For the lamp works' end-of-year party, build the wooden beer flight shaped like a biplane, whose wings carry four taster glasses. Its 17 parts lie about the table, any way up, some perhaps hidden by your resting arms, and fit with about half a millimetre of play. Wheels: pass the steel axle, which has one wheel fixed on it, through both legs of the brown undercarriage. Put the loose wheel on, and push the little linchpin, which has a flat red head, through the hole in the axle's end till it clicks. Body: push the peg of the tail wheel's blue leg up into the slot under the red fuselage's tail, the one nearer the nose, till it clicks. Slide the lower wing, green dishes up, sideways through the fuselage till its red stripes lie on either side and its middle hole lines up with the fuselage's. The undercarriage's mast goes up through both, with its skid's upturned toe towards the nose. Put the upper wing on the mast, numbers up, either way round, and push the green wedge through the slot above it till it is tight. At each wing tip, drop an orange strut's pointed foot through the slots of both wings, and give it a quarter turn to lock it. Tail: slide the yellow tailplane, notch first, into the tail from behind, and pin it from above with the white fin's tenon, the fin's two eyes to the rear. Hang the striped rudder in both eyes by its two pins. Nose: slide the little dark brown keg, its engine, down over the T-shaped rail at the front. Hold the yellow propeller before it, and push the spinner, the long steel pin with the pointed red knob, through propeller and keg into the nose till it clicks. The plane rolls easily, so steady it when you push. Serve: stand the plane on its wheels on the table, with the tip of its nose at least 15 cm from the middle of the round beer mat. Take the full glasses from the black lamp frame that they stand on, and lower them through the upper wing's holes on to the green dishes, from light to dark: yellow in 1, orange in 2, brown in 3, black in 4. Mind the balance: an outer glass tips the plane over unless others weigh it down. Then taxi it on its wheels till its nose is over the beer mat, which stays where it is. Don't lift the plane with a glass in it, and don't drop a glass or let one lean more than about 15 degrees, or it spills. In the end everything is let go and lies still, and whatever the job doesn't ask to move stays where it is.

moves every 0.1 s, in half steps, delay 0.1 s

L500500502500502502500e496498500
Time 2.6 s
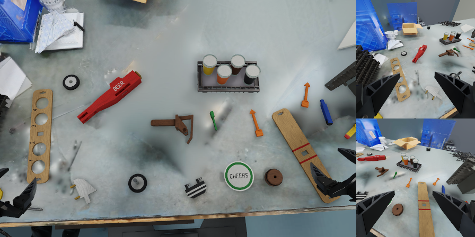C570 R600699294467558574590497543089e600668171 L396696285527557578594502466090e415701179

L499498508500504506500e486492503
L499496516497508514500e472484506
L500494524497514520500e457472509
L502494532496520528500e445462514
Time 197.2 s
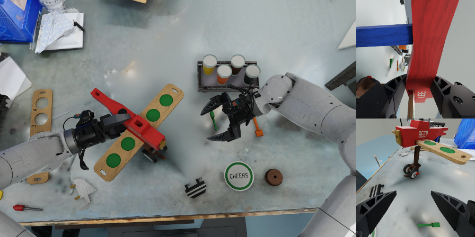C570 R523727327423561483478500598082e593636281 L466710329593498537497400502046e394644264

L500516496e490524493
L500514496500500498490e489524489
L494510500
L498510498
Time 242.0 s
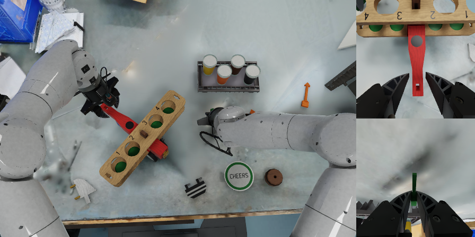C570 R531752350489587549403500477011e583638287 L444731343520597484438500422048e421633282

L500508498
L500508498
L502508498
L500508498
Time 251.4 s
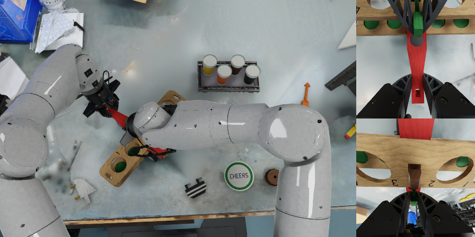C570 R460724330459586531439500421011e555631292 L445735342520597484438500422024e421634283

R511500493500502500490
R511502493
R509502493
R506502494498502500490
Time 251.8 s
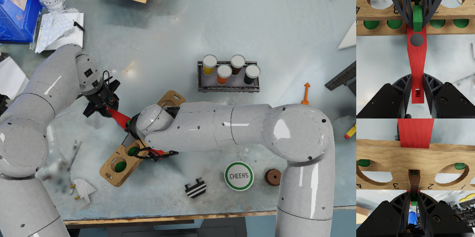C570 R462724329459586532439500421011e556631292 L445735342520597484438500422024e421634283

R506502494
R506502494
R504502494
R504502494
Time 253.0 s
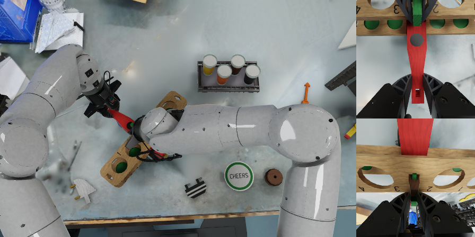C570 R464724327459586532438499422011e559630291 L446735342520596484437500422024e421634283

R507502492 L492500501
R507502490 L490502503
R505502492 L490502503
R504502494 L488502505
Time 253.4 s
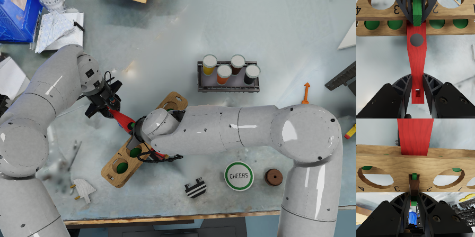C570 R465724326459586532438500422011e560630291 L447735341521596483437500422024e421634283

R504502494 L488502505
R502502494 L488502505
R502502494 L486502505
R502502494 L486502505
R502502494 L486502505
R502502494 L486502505
R502502494 L486502505
R502502494 L486502505
R502502494 L486502505
R502502494 L486502505
R502502494 L486502505
R505502492 L486502505
R507502490 L486502505
R507502490 L486502505
R509504489 L484502505
R509504489 L482502505
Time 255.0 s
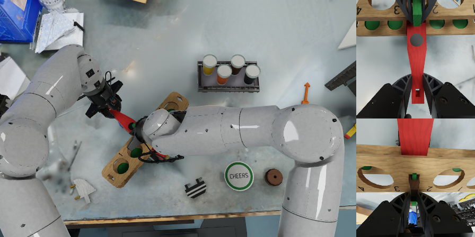C570 R465724326459585532437500422011e560630291 L448735341522596483437501423024e421634283

R509504489 L481502507
R507504488 L479502507
R505504490 L477502508502496504490
R505504490 L477502508502496504490
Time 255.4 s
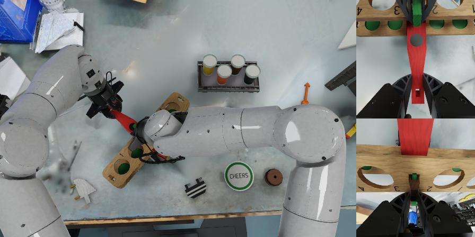C570 R466724326459585532437500422011e561630291 L448735341522596483437501423024e422634283

R505504490 L477502508502496504490
R505504490 L477502508502496506490
R503504490 L477502508502496506490
R503504490 L477502508502496506490
R503504490 L475502508502496504490
R503504490 L475502508502496504490
R503502490 L477502508504496504490
R503504490 L477502508504496506490
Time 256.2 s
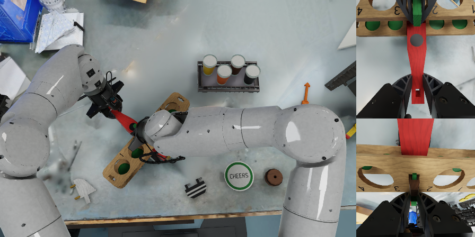C570 R466724326459585532437500422011e561630291 L448735341522596482437501423024e422635283

R503504490 L475502508502496506490
R503504490 L475502508502496506490
R503504490 L475502508502496506490
R503502490 L475502508504498504490
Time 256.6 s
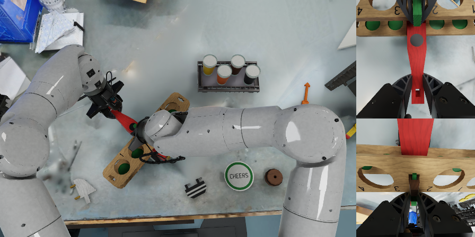C570 R466724326459585532437500422011e561630291 L448735341522596482437500423024e422635283

R503502490 L475502508504498504490
R503504490 L475502508502496506490
R503504492 L475502508502496506490
R503504490 L475502508502496506490
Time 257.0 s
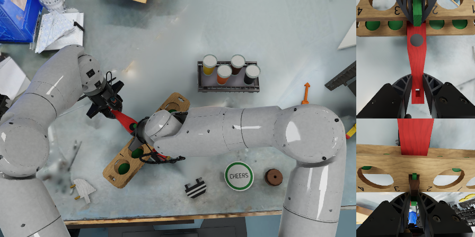C570 R466724326459585532437500422011e561629291 L448735341522596482437501423024e422635283

R503504490 L475502508502496506490
R503504492 L475502508502496506490
R503506490496498496490 L475502508502496506490
R503508490494498494490 L475502508504496506490
R503506490494500496490 L475502508504496506490
R503506492 L475500508502496506490
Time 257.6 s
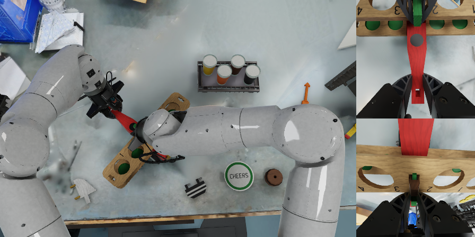C570 R466724326461586531437500422011e560629291 L448735341522596483437501423024e422635283

R503506492 L476500506
R503504492 L477502506
R503504492 L479502507
R503506492 L479502507
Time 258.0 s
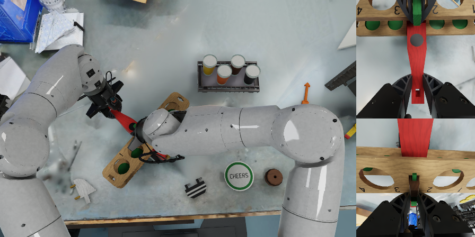C570 R466724326461587531437500422011e560629291 L448735341522596483437500422024e422634283

R503506492 L479502507
R503504492 L479502507
R503504492 L479502507
R503506492 L479502507
R503504492 L479502507
R503504492 L479502507
R503506492 L479502507
R498504494 L479502507
R496504496 L479502507
R494504498 L479502507
R492504499 L481502507
R492504499 L484502505
R492502499 L486502503
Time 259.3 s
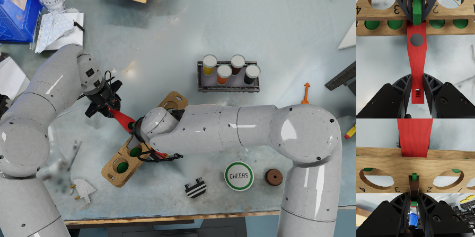C570 R465724327461587531437500422011e559630291 L447735342521596483437500422024e422635283

R494502500498498500514 L490502501
R496502498498498500513 L492500499
R496502496500500500510 L492502499
L494502500
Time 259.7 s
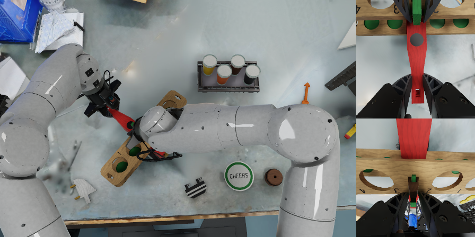C570 R465724327462587531438500422022e558630291 L446735342520597484438500422024e422635283

R496500498 L494502500
L496502500
R500492496 L496502498
R505484492
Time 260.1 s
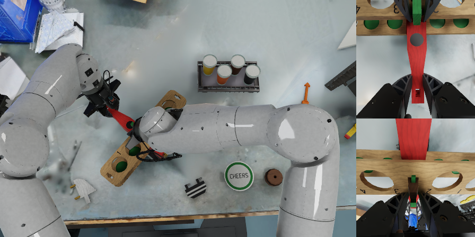C570 R465724326462587530438500422022e558629291 L445735342520597484438500421024e421635283

R507478492
R505476492
R505476492
R506474494
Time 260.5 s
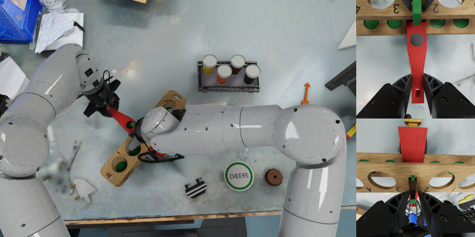C570 R466721325462587530437500422022e561627290 L445735342520597484438500421024e421635283

R507472492500500500538
R509470493500500500538
R502480494500498502524
R498492500500500502505
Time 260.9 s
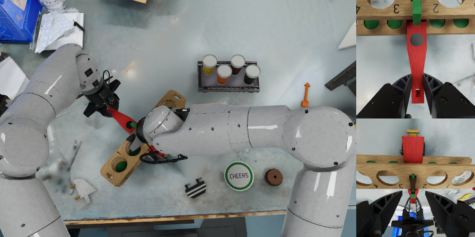C570 R468716324462587530438500422059e563624289 L445735342520597484438500421024e421634283

R496498498
R496498500
R496496500
R496496498
R496498498
R496498500
R496496500
R496496500
R496498500
R496498500
R496496500
R511500493494502500500e508496497
R542506473478512500500e531488488
R576510447458524503500e558482476
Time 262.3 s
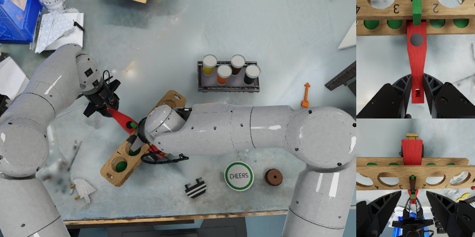C570 R472717321463589525435494425059e567623287 L445735342520597484438500421024e421634283

R589504426445532508500e576478467
R578492419445534512500e579482461
R555482426453528515500e569486463
R530484450469518512500e546492473
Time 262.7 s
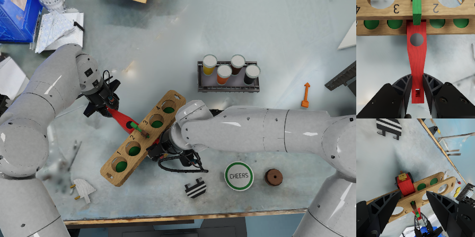C570 R487716304458591498422463450059e578620282 L445735342520597484438500421024e421634283

R511492481488508505500e519498489
R502496496
R500498500
hold
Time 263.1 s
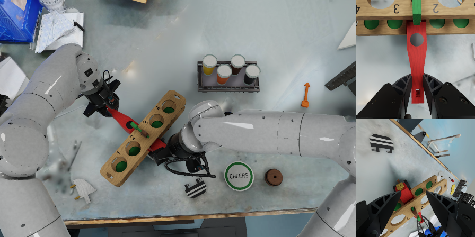C570 R489715302456590494421458455059e583620279 L445735342520597484438500421024e421634283

hold
R498500498498502502500e500500500
R501502490492506503500e504502498
R505504482481512507500e510504497
R508506476473518510500e516508495
R508506472467524514500e523512494
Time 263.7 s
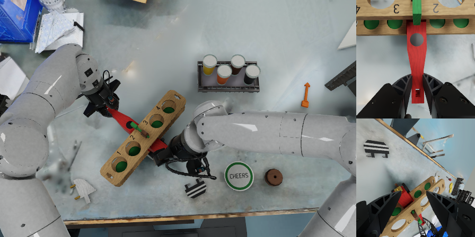C570 R489716298451586487420450467059e585620279 L445735342520597484438500421024e421634283

R506502470459530517500e527514492
R506498474452538521500e531516490
R503492484450544525500e533518488
R504488496448550528500e537522487
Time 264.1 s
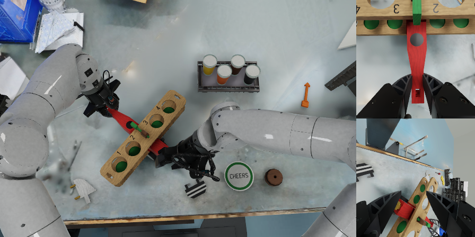C570 R489715293433571477426433508059e591623276 L445735342520597484438500421024e421634283

R507484513446558530500e539524485
R514484533446564532500e539524481
R524488554447568534500e537526481
R539496571447574534500e540528479
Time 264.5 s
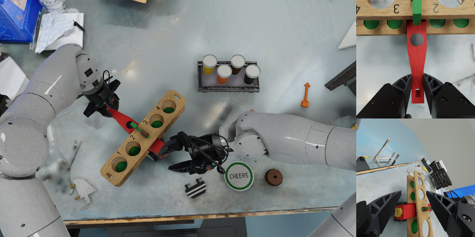C570 R491710300410543491461432562059e598628273 L445735342520597484438500421024e421634283

R560508584448578530500e540528475
R582522592450582529500e538528473
R604538593454584527500e536528472
R624556585456584523500e534528472
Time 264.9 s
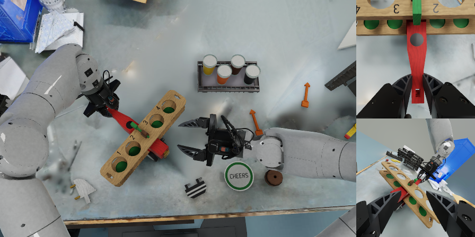C570 R507713320410526535522458588059e606633268 L445735342520597484438500421024e421634283

R642572570459582517500e532528470
R653584549459580513500e530526470
R659592525461576509500e526524472
R654594503465572508500e524524474
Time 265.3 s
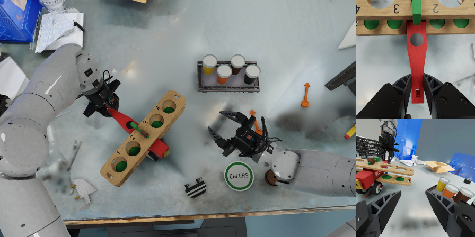C570 R538729332440534572573487567059e612639262 L445735342520597484438500421024e421634283

R645590484470566504500e520522475
R630584469472556502500e518518477
R611574462474546500500e513514479
R589560460480538499500e511512483
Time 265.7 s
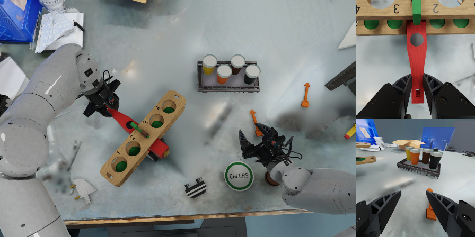C570 R566746327473549583595499532059e615642257 L445735342520597484438500421024e421634283

R564542466486528499500e507510488
R536526478490516499500e505504492
R515510491496506500500e502502496
hold
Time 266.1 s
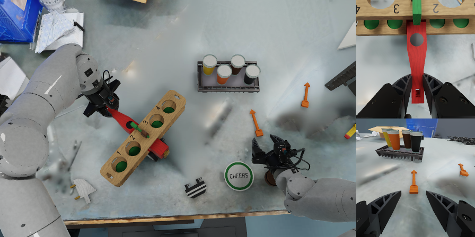C570 R575752323484555582598500519059e617644255 L445735342520597484438500421024e421634283

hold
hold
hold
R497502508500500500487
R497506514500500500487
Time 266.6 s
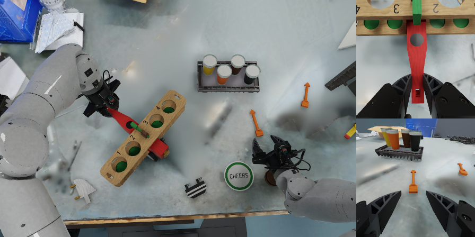C570 R575752323484555582598500519054e617644256 L445735342520597484438500421024e421634283

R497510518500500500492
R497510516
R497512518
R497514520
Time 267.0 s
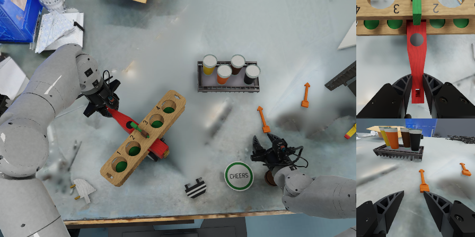C570 R574754326484555582598501518047e616646257 L445735342520597484438500421024e421634283

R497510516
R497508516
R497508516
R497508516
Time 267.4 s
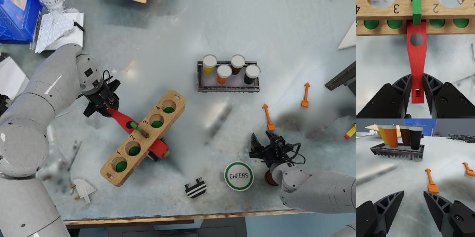C570 R574756329485555582598500518047e615648260 L445735342520597484438500421024e421634283

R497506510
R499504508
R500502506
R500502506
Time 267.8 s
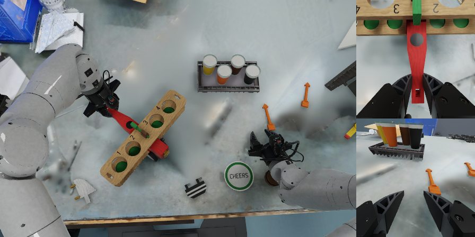C570 R574757330484555582598500518047e614649261 L445735342520597484438500421024e421634283

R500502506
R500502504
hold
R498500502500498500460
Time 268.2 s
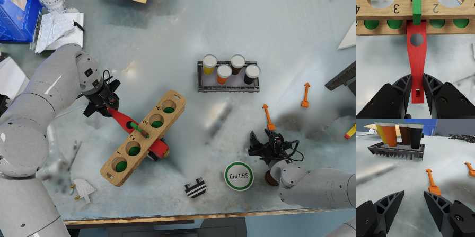C570 R573757331484556582598500518047e614649262 L445735342520597484438500421024e421634283

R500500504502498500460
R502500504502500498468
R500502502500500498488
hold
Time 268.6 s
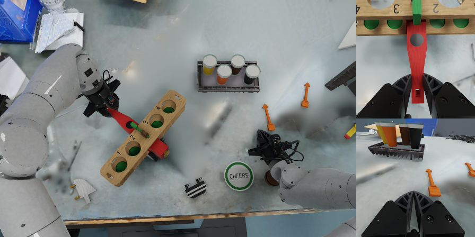C570 R574757331484555582598500519000e614649262 L445735342520597484438500421024e421634283

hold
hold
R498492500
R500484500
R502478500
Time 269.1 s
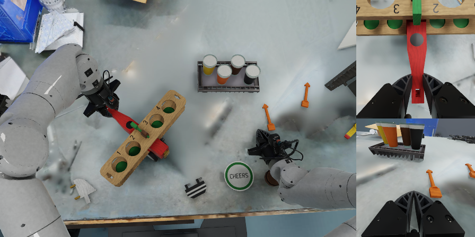C570 R573756331484555582598500519000e614648261 L445735342520597484438500421024e421634283

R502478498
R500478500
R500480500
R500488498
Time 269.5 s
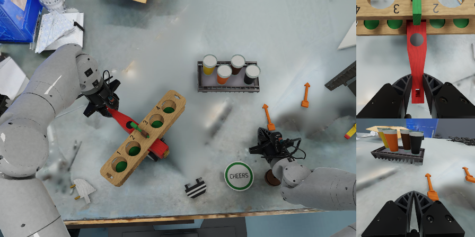C570 R573751332484555582598500519000e615645259 L445735342520597484438500421024e421634283

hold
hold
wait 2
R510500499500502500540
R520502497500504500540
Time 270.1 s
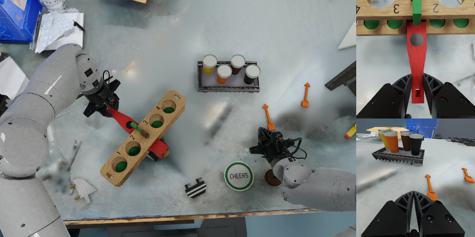C570 R574751331484555582598500519011e616645257 L445735342520597484438500421024e421634283

R522502496500502500540
R522502498500502500529
R520500497500504500516
R518500497500504500506
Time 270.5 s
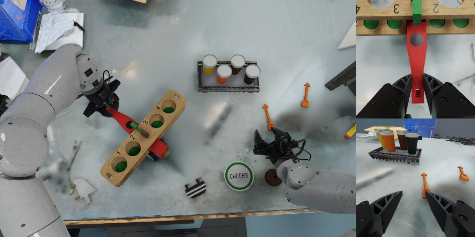C570 R578751330486555582599500517059e617644255 L445735342520597484438500421024e421634283

R516500499
R516502499
R516500499
R514500499
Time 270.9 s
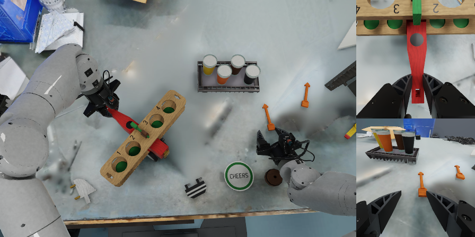C570 R580752329486555582599500516059e618644254 L445735342520597484438500421024e421634283

R512500501500502500500
R512500499
R512500499
R510500501
